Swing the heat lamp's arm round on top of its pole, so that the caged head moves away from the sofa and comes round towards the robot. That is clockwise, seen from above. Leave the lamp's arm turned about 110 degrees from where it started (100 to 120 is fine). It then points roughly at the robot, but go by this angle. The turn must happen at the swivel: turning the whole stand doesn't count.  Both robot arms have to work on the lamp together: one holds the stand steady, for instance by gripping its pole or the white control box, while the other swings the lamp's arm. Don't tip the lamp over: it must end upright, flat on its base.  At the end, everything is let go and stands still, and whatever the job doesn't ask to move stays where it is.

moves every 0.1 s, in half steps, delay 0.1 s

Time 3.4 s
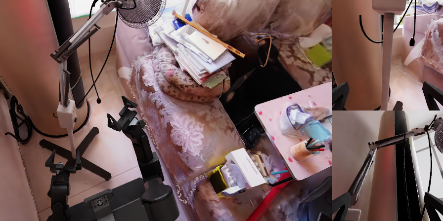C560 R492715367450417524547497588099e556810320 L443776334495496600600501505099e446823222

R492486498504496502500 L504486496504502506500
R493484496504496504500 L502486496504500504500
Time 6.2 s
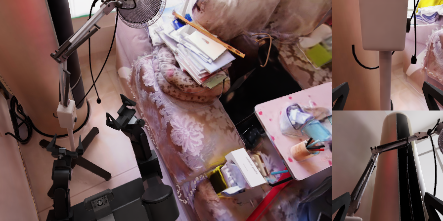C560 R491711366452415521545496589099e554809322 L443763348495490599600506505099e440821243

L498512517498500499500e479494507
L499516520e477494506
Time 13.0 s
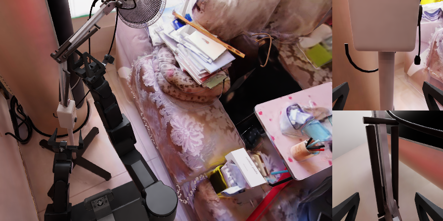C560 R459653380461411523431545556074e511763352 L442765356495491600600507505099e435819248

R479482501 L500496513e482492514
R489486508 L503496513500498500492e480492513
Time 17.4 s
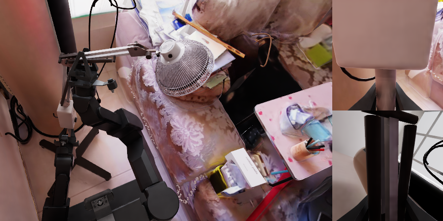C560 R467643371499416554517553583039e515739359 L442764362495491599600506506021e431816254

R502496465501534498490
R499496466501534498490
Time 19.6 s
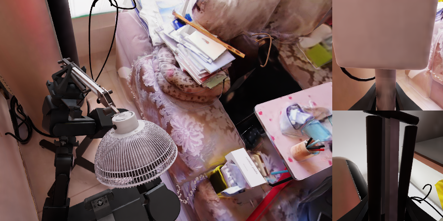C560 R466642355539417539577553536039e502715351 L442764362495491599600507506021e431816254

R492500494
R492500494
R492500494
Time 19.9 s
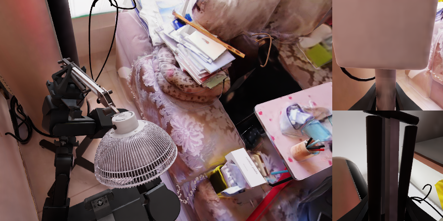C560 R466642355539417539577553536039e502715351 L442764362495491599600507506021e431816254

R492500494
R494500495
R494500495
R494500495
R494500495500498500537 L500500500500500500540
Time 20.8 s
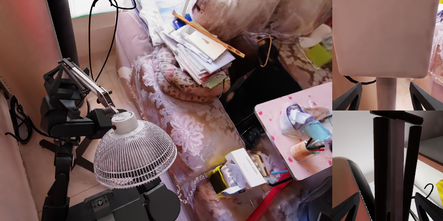C560 R465642354539417539576553537074e501715350 L442763362495489599600507506069e430816255

L501510498498500499506
L501512498
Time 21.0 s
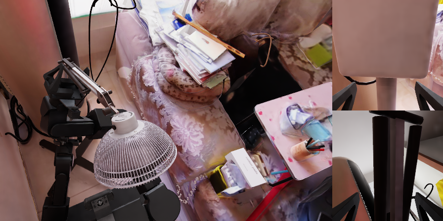C560 R465642354539417539576553537075e501715350 L442763362495489599600507506079e430816255

L501512498
L501512498
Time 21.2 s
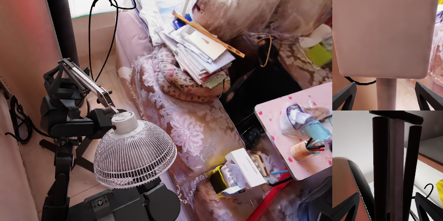C560 R465642354539417539576553537075e501715350 L442763362495489599600507506079e430816255

L501512498
L501512498
R497510496501498498500 L503512490
R494522490502494496500 L503510481
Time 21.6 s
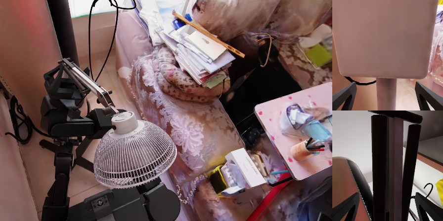C560 R465642355539417540576553537075e501715351 L442763362495489599600507506079e430816255

R485538481504490496500 L503506466496498498500
R481544471507488495500 L504504455
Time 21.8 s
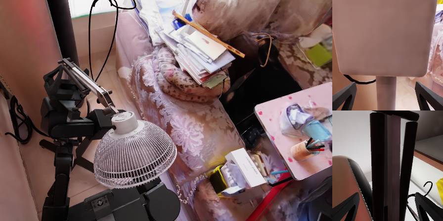C560 R464644354537416540576552538075e501717351 L442763361495490599600507506079e430816254

R487534480504490496500 L504500464
R491526478506492496500e493536501 L502500470499498502500
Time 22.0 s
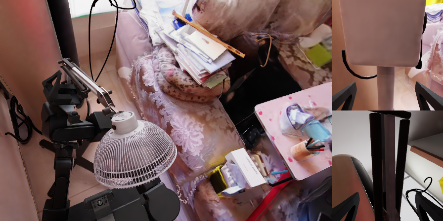C560 R462649353534415541576551541075e500721351 L442763358494490599600506506079e431817252

R494522477505492498500e490538497 L503504470
R484532492497488496500 L504504469500498500500
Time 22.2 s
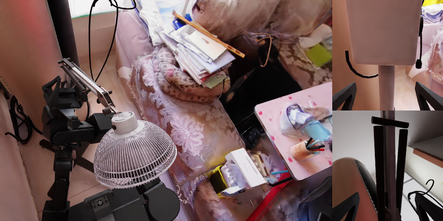C560 R461652350533414538576548543075e500725351 L442762355493490599600507507079e431818250

R489522486501490498500 L504504473
R497508483504494500500 L503504481
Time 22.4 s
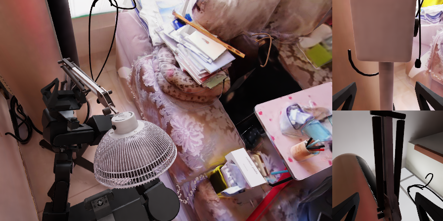C560 R460654351531414540576548545075e499728351 L443762354493490599599506508079e431818249

R496508485503494499500 L502504483
R496512485503494499500 L503508481
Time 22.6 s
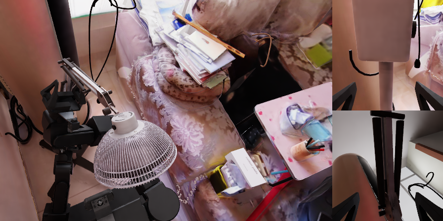C560 R460655350530413540575547546075e499729351 L443762353493490599599506508079e432818249

R495514484503494499500e489532495 L502508479498498499500
R492514485504494497500e488538492 L502506479
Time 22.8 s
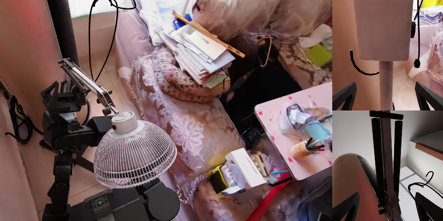C560 R460656348530412536575546548075e498732351 L443762352492490599599506508079e432818248

R489518495496492498500 L503504481
R499508493 L503506486
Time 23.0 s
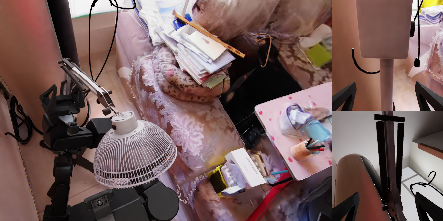C560 R458658348528412539575545548075e498734351 L443761351492490599599506508079e432819247

R503498490 L501508489
R500498491 L502510492
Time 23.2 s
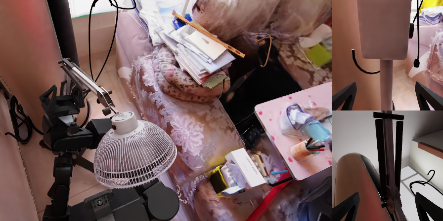C560 R458658348528412539575545548075e498735350 L443761350492490599599506508079e432819247

R500496491 L502508492
R502498492 L502508492
R502498492 L502508492
R502498492 L502508492
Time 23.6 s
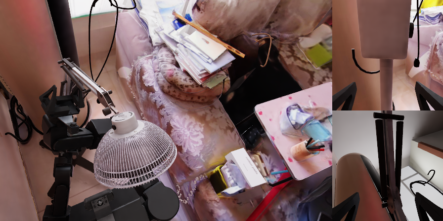C560 R458658348528412539575546549075e497735350 L443762350492490599599506508079e432819247

R502498492 L501506494
R502498492 L499502497
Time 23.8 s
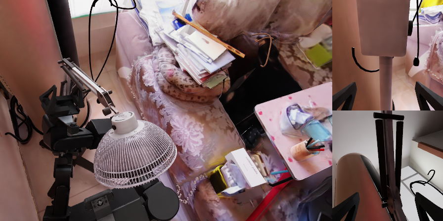C560 R458658348528412539575546549075e497735350 L443762350492490599599506508079e432819246

R502498492
R502498492
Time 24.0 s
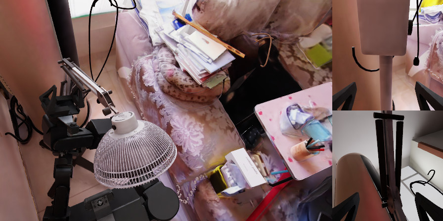C560 R458658348528412539575546549075e497735350 L443762349492490599599506508079e432819246

R501498494
R500498496
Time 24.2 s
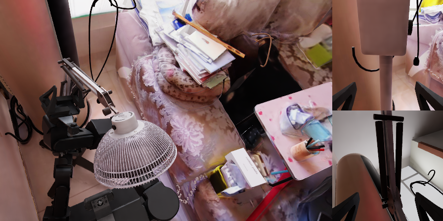C560 R458658347528412539574546549075e497735350 L443762349492490599599506508079e432819246

hold
R500498496
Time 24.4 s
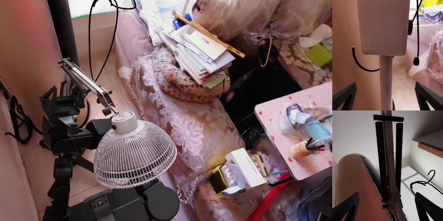C560 R458658347528412539574546549075e497735350 L443762349492490599599506508079e432819246

hold
hold
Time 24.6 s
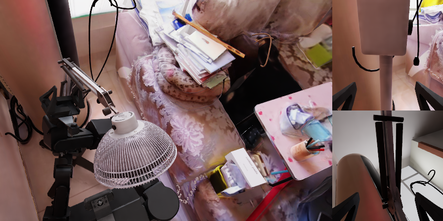C560 R458658347528412539574546549075e497735350 L443762349492490599599506508079e432819246

hold
hold
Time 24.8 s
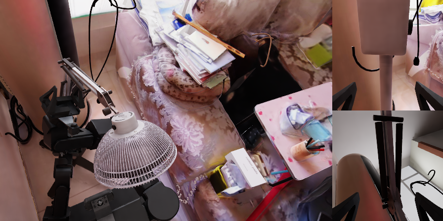C560 R458658347528412539574546549075e497735350 L443762349492491599599506508079e432819246

hold
hold
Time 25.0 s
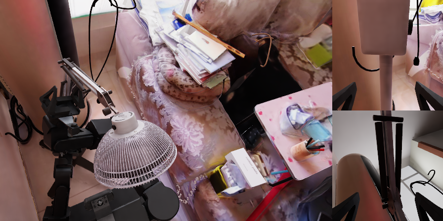C560 R458658347528412539574546549075e497735350 L443762349492491599599506508079e432819246

hold
hold
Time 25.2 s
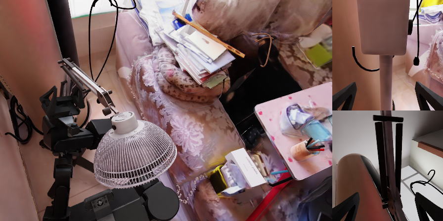C560 R458658347528412539574546549075e497735350 L443762349492491599599506508079e432819246

hold
hold
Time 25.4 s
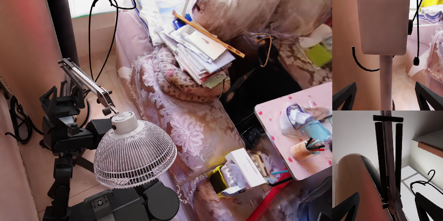C560 R458658347528412539574546549075e497735350 L443762349492491599599506508079e432819246

done
